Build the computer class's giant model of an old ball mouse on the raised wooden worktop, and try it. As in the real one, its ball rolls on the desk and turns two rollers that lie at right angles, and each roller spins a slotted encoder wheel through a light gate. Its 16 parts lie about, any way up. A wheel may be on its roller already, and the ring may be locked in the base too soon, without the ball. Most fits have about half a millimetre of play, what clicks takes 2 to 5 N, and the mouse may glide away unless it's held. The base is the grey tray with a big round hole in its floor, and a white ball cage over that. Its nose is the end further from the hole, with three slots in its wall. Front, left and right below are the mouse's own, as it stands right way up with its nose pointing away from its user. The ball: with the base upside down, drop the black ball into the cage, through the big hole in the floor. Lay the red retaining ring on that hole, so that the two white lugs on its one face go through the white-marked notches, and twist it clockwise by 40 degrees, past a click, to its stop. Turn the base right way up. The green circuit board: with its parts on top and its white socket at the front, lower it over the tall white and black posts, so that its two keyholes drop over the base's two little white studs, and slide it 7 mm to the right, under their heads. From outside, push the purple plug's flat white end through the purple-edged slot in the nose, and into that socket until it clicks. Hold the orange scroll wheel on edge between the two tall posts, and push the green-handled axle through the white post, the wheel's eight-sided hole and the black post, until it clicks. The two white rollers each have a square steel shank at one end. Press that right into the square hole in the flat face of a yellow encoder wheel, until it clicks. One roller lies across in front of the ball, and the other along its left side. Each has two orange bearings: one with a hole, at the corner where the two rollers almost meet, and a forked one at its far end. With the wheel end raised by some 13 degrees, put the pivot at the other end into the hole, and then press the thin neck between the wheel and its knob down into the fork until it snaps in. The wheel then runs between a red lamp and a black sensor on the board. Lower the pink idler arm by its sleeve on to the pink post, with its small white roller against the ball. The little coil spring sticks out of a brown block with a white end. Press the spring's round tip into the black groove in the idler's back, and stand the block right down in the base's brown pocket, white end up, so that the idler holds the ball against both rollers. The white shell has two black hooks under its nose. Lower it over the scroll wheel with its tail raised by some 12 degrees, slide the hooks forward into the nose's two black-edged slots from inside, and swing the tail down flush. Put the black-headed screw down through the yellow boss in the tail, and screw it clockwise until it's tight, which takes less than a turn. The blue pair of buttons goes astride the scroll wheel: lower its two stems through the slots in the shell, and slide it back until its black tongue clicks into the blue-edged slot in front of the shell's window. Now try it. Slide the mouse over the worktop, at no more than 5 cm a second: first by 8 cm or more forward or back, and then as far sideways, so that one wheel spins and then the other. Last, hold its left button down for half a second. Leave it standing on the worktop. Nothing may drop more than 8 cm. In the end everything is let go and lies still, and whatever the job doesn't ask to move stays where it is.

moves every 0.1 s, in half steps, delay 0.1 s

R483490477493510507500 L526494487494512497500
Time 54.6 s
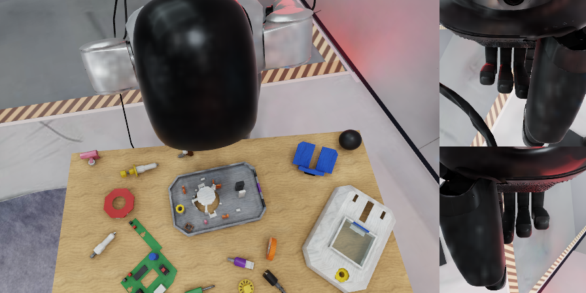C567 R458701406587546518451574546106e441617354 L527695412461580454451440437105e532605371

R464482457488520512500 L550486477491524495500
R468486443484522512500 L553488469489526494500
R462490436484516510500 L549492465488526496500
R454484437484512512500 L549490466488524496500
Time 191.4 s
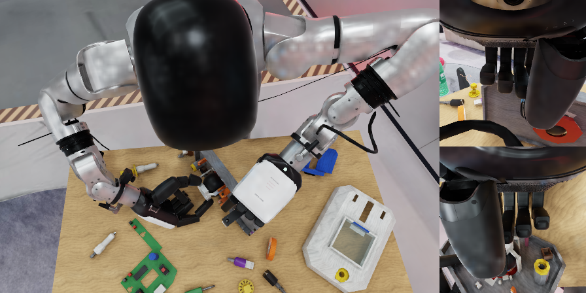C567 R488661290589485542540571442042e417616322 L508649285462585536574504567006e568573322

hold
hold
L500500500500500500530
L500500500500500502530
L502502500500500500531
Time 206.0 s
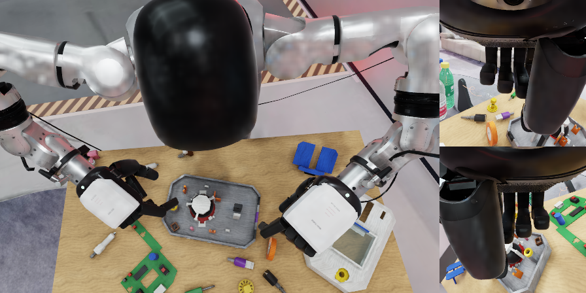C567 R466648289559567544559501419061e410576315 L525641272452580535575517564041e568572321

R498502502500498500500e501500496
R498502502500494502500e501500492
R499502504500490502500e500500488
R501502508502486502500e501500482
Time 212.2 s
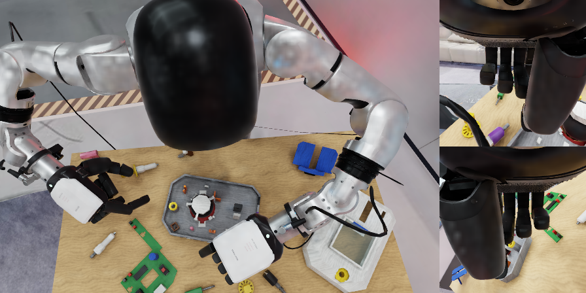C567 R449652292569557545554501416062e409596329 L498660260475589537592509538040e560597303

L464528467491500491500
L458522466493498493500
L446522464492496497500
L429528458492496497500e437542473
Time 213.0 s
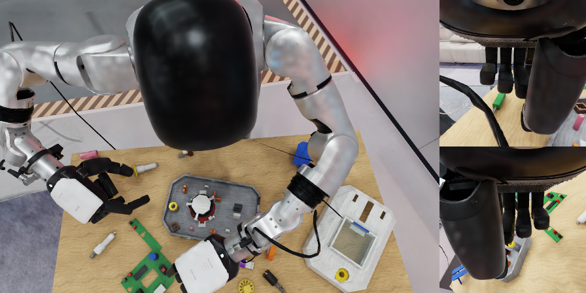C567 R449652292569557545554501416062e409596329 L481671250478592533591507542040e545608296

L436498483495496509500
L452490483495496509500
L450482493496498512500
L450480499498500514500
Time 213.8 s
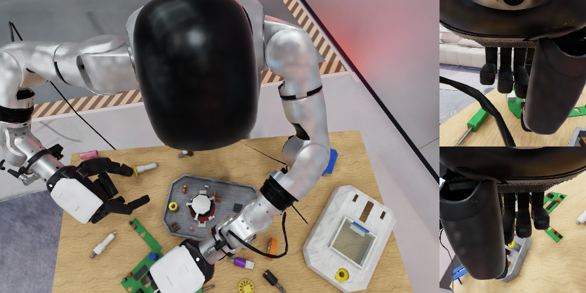C567 R449652292569557545554501416062e409596329 L468672248466589531586516549040e535613295

L463480505497502510500
L463482503497502510500
L465482503497504510500
L469482504497504508500
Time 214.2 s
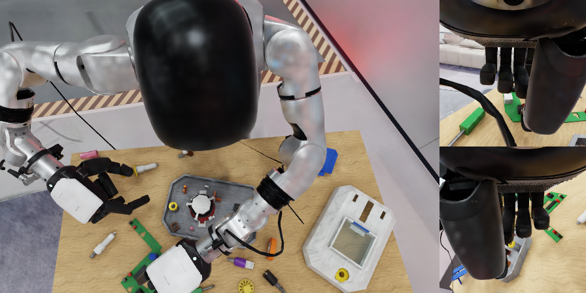C567 R449652292569557545554501416062e409596329 L465671248462587531584518550040e534614295

L475482505497506506500
L477482503497504504500
L477482505497506504500
L477482503495506503500
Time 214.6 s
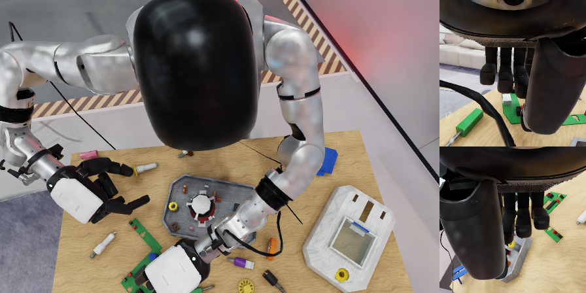C567 R449652292569557545554501416062e409596329 L465671248461587531584519551040e533614295

L477482505495506503500
L479486503495506503500
L490492501
L496496497
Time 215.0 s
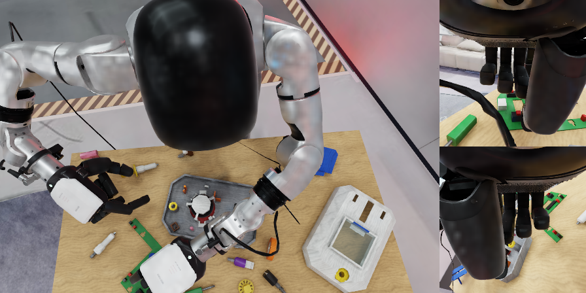C567 R449652292569557545554501416062e409596329 L462670249460586531585521549040e533614295

hold
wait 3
L493506509
L486512514
L486512516
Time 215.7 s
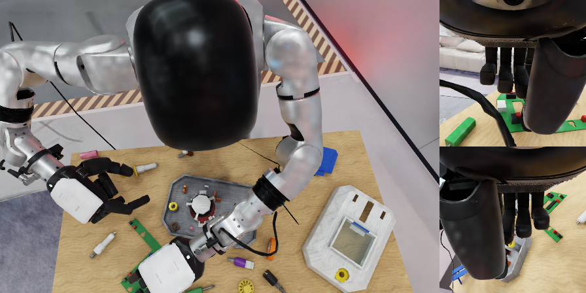C567 R449652292569557545554501416062e409596329 L461669249461587531585522548040e532614295

L490514517
L494516515502500500500
L492514515
L494512513
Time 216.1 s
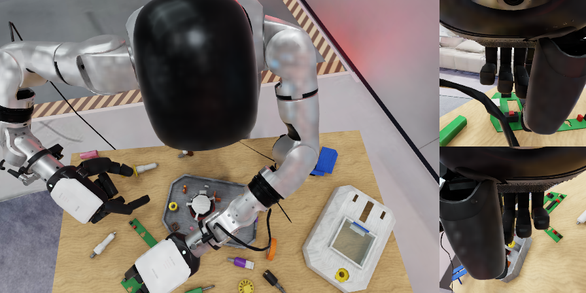C567 R449652292569557545554501416062e409596329 L458671251460586531585522548040e531615296

L498516514502498500494
L498518514502498500494
L494516515
L497512510
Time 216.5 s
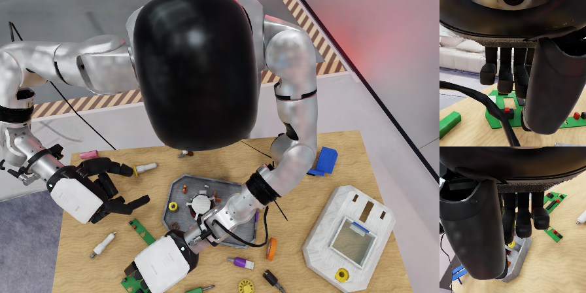C567 R449652292569557545554501416062e409596329 L457672253459586531584523549035e530616297

L501510506
L503510506502500498468
L503508506502500498468
L501508506502500498492
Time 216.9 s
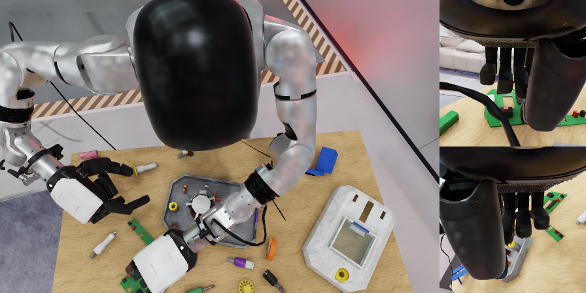C567 R449652292569557545554501416063e409596329 L457673253459586530584523549014e530616297

L501506506502500498491
L501506506500500498491
L503506506
L503506505
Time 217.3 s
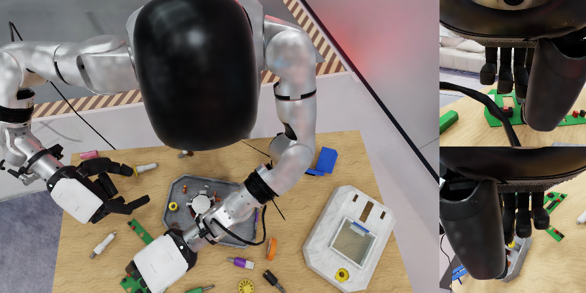C567 R449652292569557545554501416063e409596329 L457673253459586530584523549014e530617297

L503506505
L504506503
L504504503
L504506503
L502504502
L504504503
L504504503
L502504502
L502504502
L502504502
L502504502
L502504500
hold
L502504500
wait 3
L502488500
L502472500
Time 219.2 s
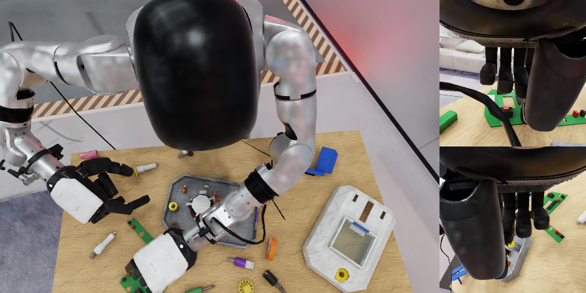C567 R449652292569557545554501416063e409596329 L457673253459586530584523549014e530617297

L497456504
L493444495
L488448486497498510491
L482454481494498511491
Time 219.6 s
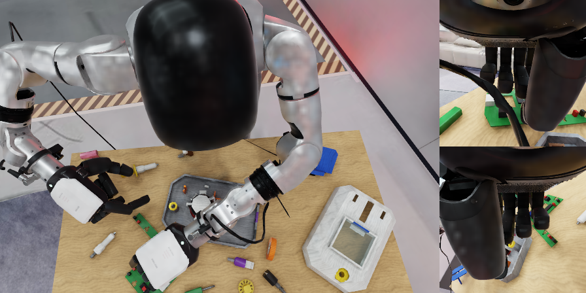C567 R449652292569557545554501416063e409596329 L460671256464587533586517548014e533616297

L480462483494500511491
L482464481492498511491
L483466479492498511491
L483466477492498511491
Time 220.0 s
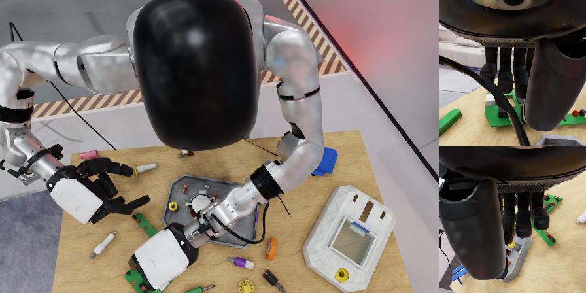C567 R449652292569557545554501416063e409596329 L459670256464587533586517548014e534616297

L486474484495498507491
L491482489497498506491
L495490495
L494494499
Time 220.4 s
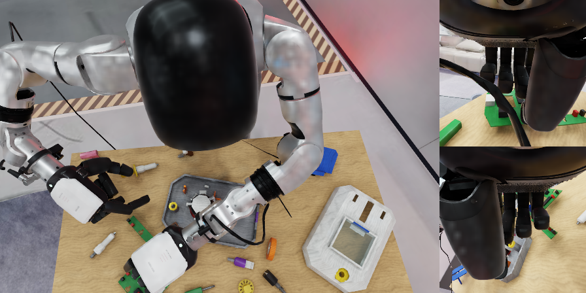C567 R449652292569557545554501416063e409596329 L458667254460586531585521549014e534616297

L496496499
hold
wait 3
L512488502508486499491
L524474501514474498491
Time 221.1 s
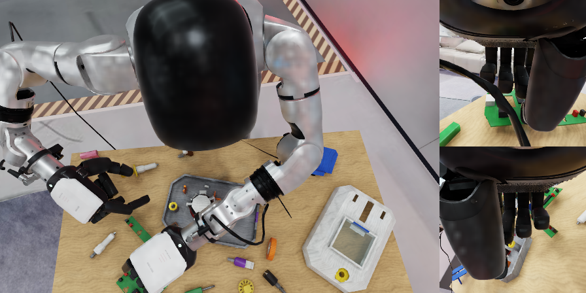C567 R449652292569557545554501416063e409596329 L457666253460586531584522550014e534616297

L536462505520464499491
L546464500521460497491
L558462506520458499491
L565460509520458501491
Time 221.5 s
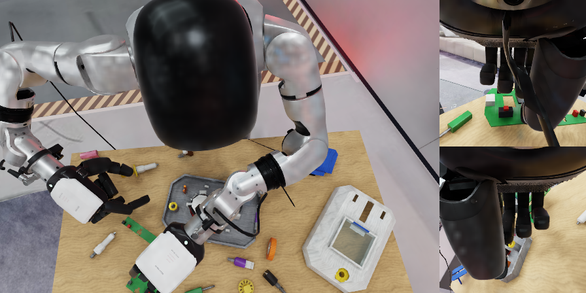C567 R449652292569557545554501416063e409596329 L463660255454582532572514568014e538617300

L575462514514464504491
L581466515509468505491
L568472516505476505491
L564474519501482506491
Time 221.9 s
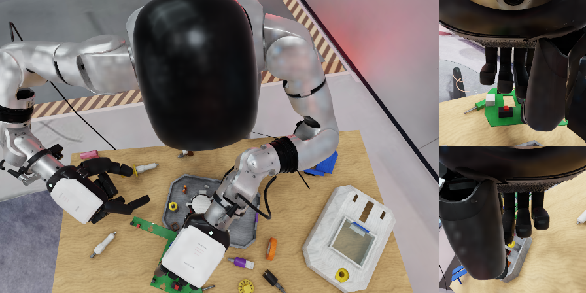C567 R449652292569557545554501416063e409596329 L474654258445578530557508582014e544617306

L569478524499486508491
L567482526497488506491
L560482531495494509491
L560484537491496509491
